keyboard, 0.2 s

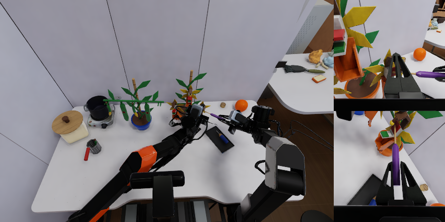R 252 645 488, -72 34 61, 45 -44 78, 12. L 167 599 526, 48 -6 87, 88 -1 -48, 0. Camera 814, -1 77 64, 100 1 0

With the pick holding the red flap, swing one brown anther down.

R> x12 L> a2 f5 s4
